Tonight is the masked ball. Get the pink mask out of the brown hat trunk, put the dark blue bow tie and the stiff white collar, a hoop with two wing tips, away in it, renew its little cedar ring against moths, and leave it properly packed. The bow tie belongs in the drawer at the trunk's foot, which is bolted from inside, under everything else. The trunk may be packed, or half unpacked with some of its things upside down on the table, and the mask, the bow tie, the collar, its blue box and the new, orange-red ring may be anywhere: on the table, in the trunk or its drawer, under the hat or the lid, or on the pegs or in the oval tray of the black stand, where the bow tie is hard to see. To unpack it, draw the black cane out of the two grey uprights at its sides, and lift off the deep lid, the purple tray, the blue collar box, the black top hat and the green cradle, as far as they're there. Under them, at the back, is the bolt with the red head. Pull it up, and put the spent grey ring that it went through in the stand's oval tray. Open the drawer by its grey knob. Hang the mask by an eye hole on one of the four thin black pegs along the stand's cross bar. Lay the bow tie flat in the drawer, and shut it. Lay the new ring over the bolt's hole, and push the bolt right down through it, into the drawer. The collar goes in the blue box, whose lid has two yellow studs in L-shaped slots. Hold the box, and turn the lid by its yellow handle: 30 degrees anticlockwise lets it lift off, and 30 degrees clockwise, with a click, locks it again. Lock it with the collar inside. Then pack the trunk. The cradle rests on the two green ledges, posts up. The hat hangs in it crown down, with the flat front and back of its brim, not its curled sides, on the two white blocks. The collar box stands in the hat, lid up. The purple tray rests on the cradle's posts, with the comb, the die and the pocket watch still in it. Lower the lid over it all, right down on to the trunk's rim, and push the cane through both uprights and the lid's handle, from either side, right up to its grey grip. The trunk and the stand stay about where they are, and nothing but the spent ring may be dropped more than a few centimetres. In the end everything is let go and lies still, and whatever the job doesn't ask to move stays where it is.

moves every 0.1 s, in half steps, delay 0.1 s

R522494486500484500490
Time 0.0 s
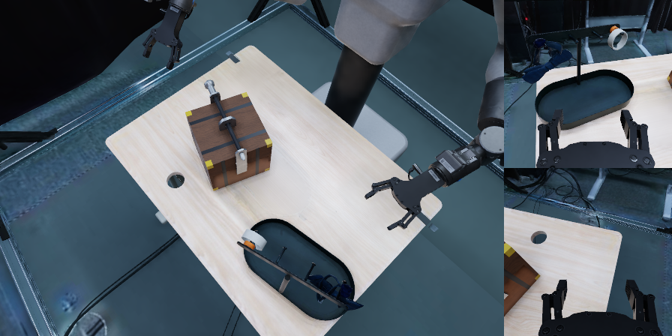C563 R438673415457559431415501553073e534665486 L568673310415529455453500588072e663649411

R544488473500468500490
R552488470500462500484
R552490470500464500489
R553490468501464501484e460478558
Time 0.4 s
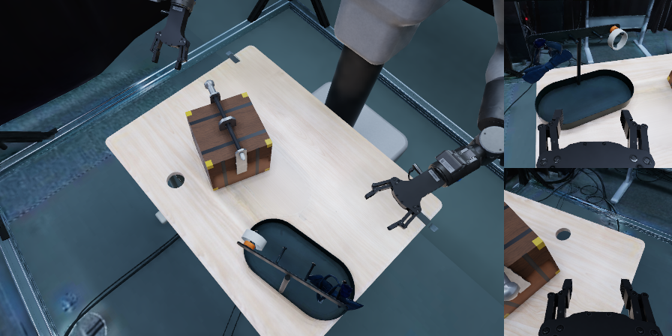C563 R448670409475558422405501531055e530663492 L568673310415529455453500588072e663649411

R553488468501462501490e451472561
R553498474503462503489
R553498468500462500494
R552496467500462500500e449472526
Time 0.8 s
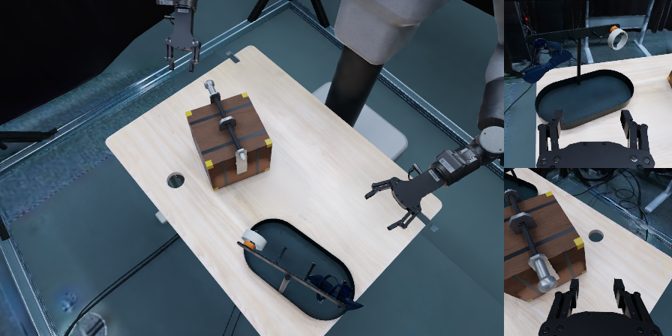C563 R460668403497557418400501505041e522659500 L568673310415529455453500588072e663649411

R551496468500462500500e444466529
R530502484501478501500
R527502484501480501500
R531500480501476501500e462474513
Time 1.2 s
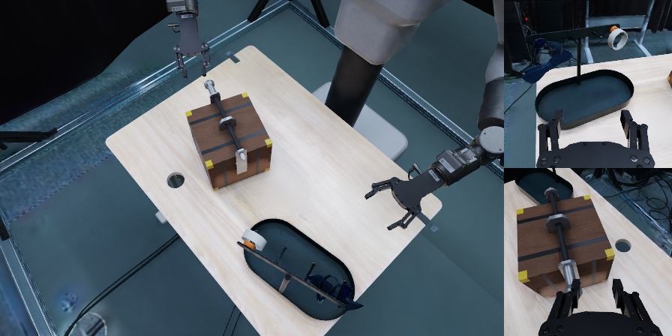C563 R468668398513557419401500485041e514654503 L568673310415529455453500588072e663649411

R532500478500476500500e456468516
R515504490501488501500
R514504491501490501500
R515500490500488500500e475478512
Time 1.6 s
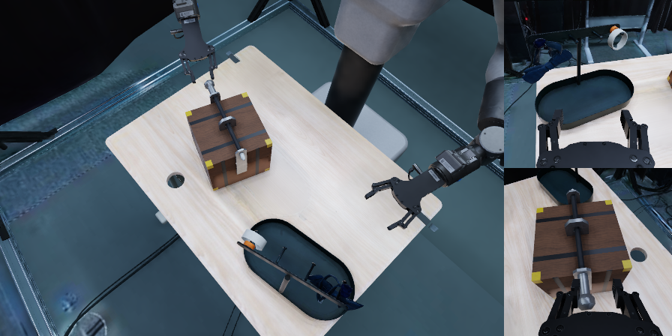C563 R473667395523557421404501472041e507650505 L568673310415529455453500588072e663649411

R515500490500488500500e469470517
R510504496501490501500
R511502494501492501500
R510500493500492500500
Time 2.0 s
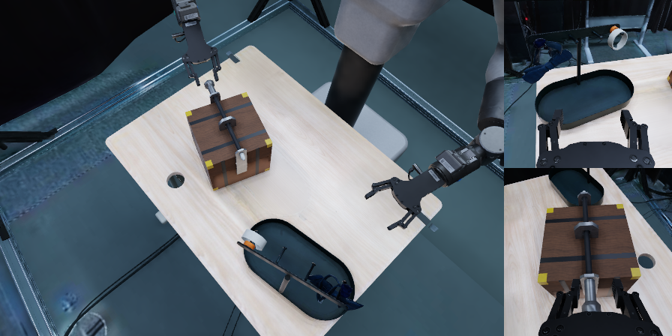C563 R476668393528557423406500466041e503646506 L568673310415529455453500588072e663649411

R510500493499492501500e473472513
R510500493499492501500e472466517
R506504500
hold
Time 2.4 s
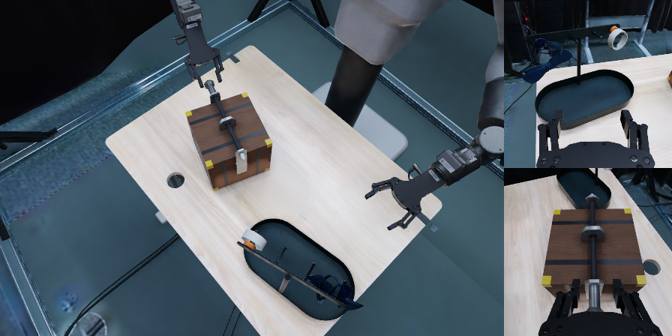C563 R478668392532557424408500462041e500643507 L568673310415529455453500588072e663649411

hold
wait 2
R500516500
R500530500
R503536500
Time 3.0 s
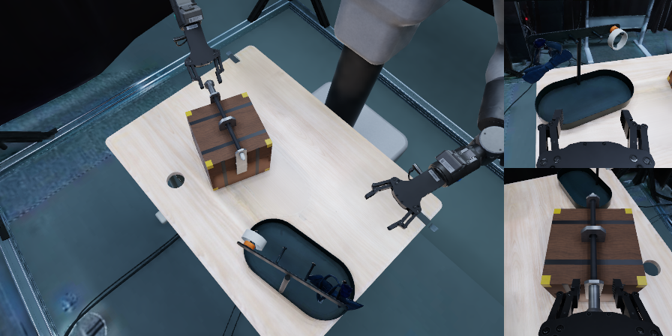C563 R477670392531557424408499461041e500642508 L568673310415529455453500588072e663649411

R503522500e492486509
R503518500e489482511
R500520503
R501518501
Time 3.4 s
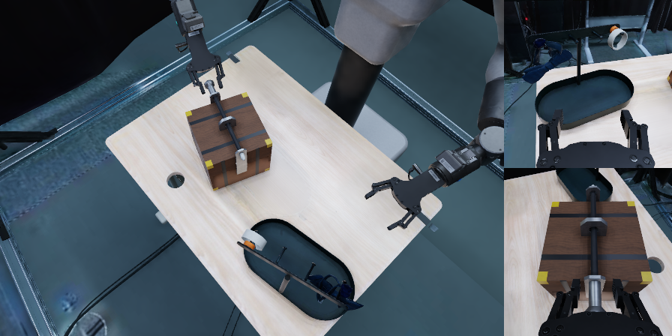C563 R478674392531557424408499461041e500641509 L568673310415529455453500588072e663649411

R501512501
R501512501
R501514501e493490504
R501516501e492490506
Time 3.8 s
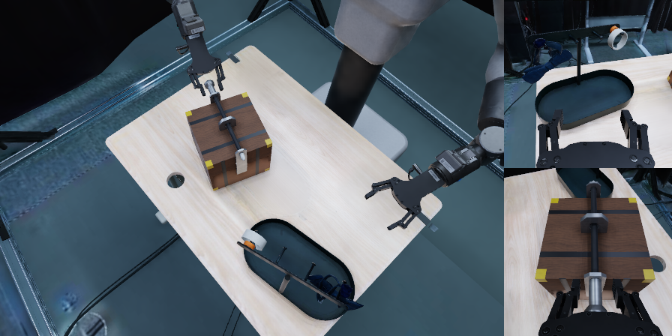C563 R478676392531557424408500462041e500641509 L568673310415529455453500588072e663649411

R501516501
R501508499503500500460
R500504500503500500460
R500500500500500500472
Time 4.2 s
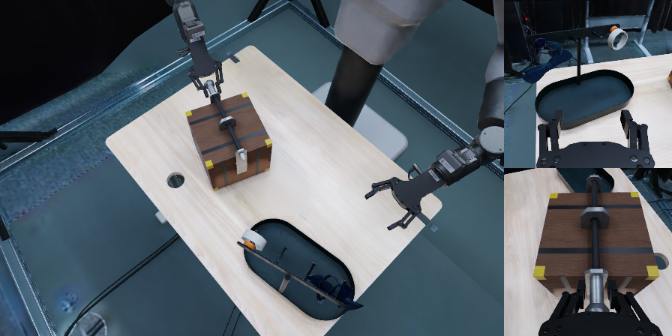C563 R478678392531558425408500461016e499640510 L568673310415529455453500588072e663649411

R500500500500500500485
R500502500500500500485
R500502500500500500485
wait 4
R490500521
R483500543
R474500561
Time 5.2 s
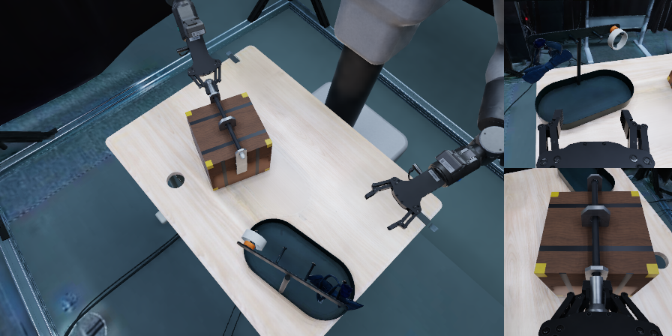C563 R476678396532557424408500461016e499639512 L568673310415529455453500588072e663649411

R472502568
R474502561
R474500561
R472500565e498454540
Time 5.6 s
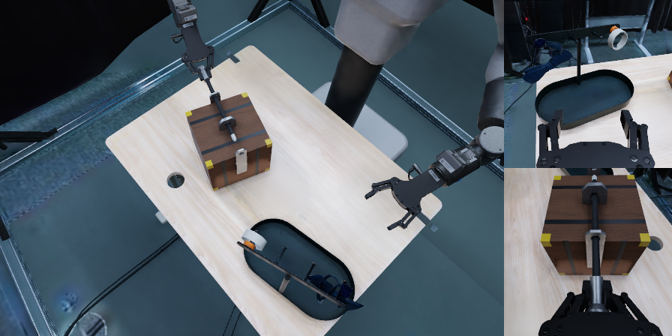C563 R471678408532557424408500461016e500633519 L568673310415529455453500588072e663649411

R472502563e496450535
R474502564
R474502567
R474502561
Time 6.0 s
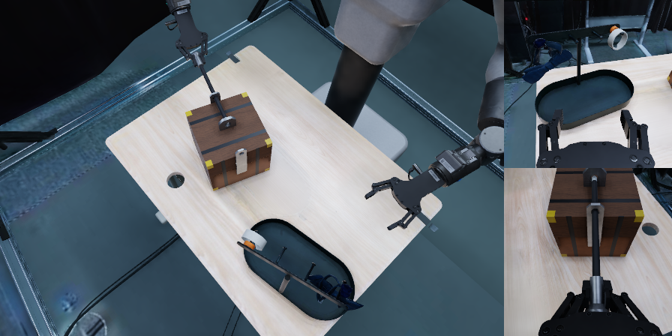C563 R466678421532557424408499461016e500625525 L568673310415529455453500588072e663649411

R474502561
R474500567e496452521
R474500564e492448520
R471502561
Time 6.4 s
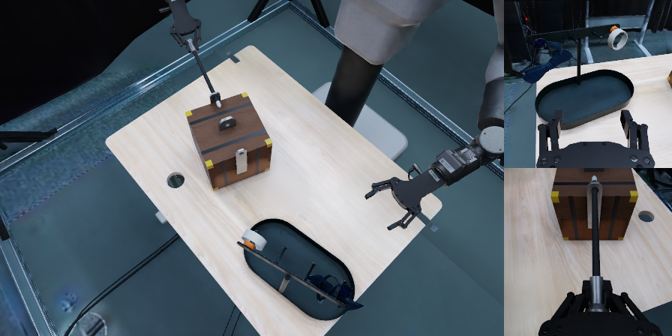C563 R460677433531557424408499461016e500619529 L568673310415529455453500588072e663649411

R468504564
R469502554
R454500519500510500490e487496490
R436500491500514500490e480514478
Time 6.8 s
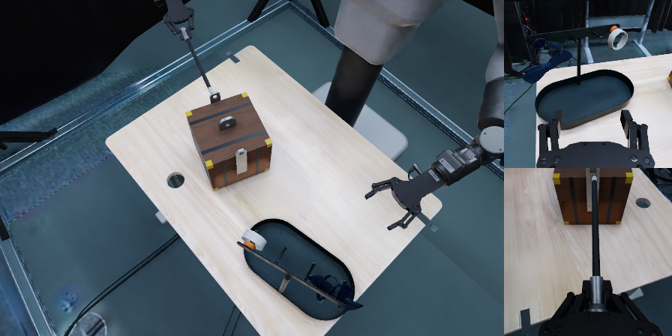C563 R454678442530557424407500463016e499616529 L568673310415529455453500588072e663649411

R426498481500516500490
R442512462497518500490
R454524450497520500490
R473524456500516500490
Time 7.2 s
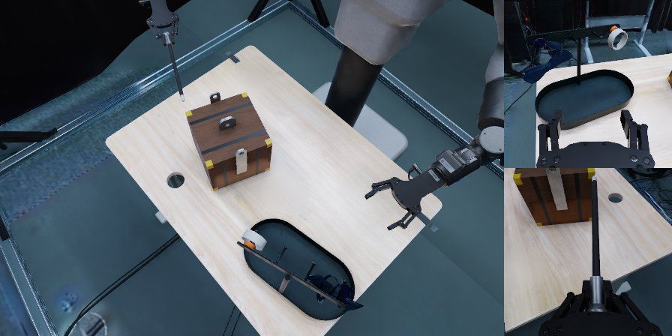C563 R442682436520558421403500476016e496621524 L568673310415529455453500588072e663649411

R484526453500516500490e494514486
R491536446500516500490e497518486
R501544442499514499490
R501542442497516500490
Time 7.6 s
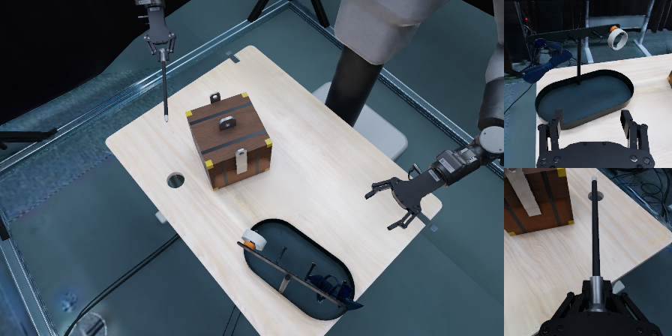C563 R438689427510558419401500488016e496627520 L568673310415529455453500588072e663649411

R502542441499516499490
R508546441500516500490
R508528457500510500490
R509528459499510499490
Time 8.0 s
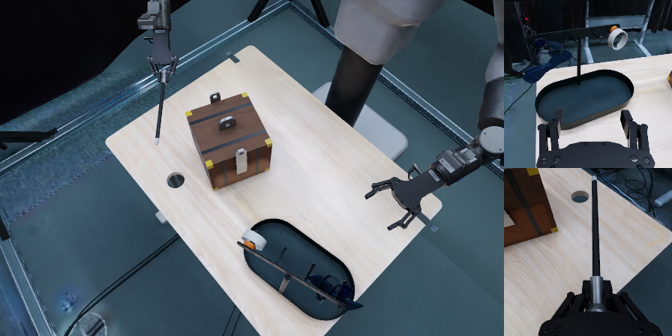C563 R439697416501558418400499498016e498634516 L568673310415529455453500588072e663649411

R502540452500514500490
R509544442499514499490
R504528459499510499490
R501528473500508500490
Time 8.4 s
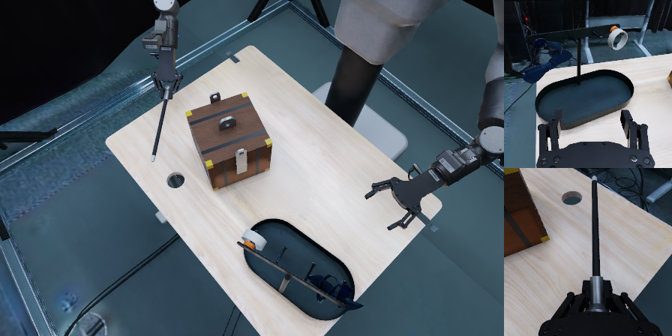C563 R439706407493558419400499509016e500640511 L568673310415529455453500588072e663649411

R498530479500506500490
R504530482499504499490
R498522484500504500490
R498518487
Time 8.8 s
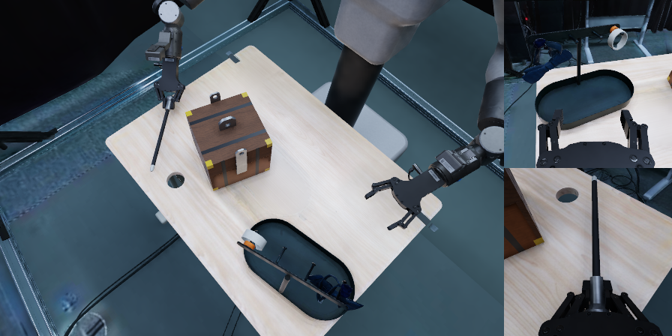C563 R439711404490558419401500512016e501643507 L568673310415529455453500588072e663649411

R500512489500502500490
R500512494e508512491
R499510496
R499510499
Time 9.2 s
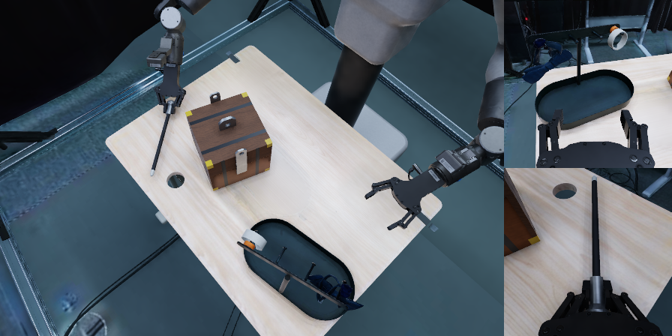C563 R439714402490558419401500512016e501645505 L568673310415529455453500588072e663649411

R499510501
R500508497
R500506497
R500500497497500500521
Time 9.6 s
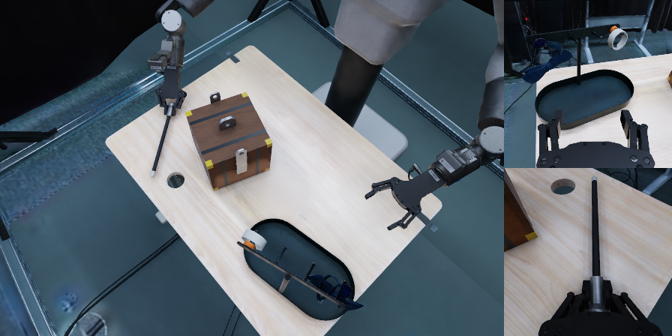C563 R439717403489558419401500513016e502646504 L568673310415529455453500588072e663649411

R499496499499500501521
R500498497500500500517
hold
hold
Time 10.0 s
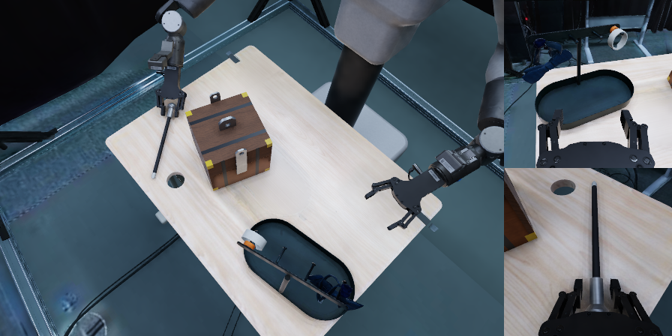C563 R439716402489558419401499513035e502646504 L568673310415529455453500588072e663649411

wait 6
R501472501
R501444501
R513416493503496503505
R528406483506492503505
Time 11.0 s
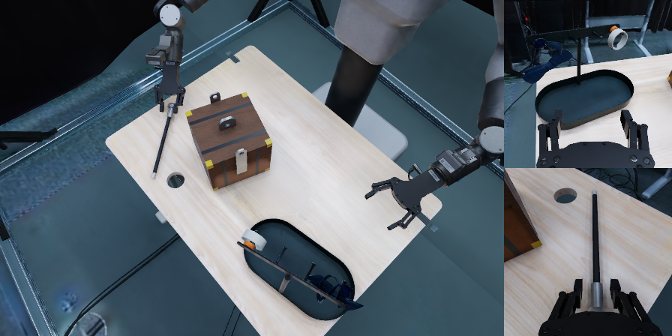C563 R440707402490559420401500512036e501643508 L568673310415529455453500588072e663649411

R544396470509486503509
R549398467511484503507
R552394461513482504511
R553396460513482504507e474482486
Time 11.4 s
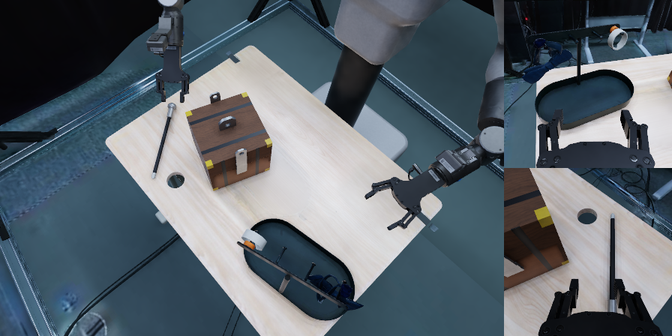C563 R450688396498566425400499502047e497637510 L568673310415529455453500588072e663649411

R556402457511480506510e471488475
R558406456510480504507
R562424454514478503509
R567438451516478504506
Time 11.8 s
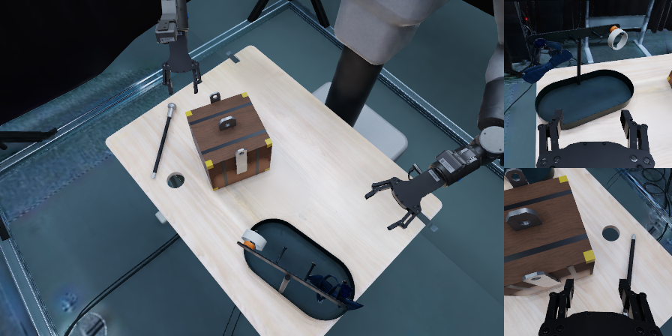C563 R462671389507574433401498488059e490633504 L568673310415529455453500588072e663649411

R567464451516478504500
R565486454516478504500
R558498461514480503500
R531498477509488503500
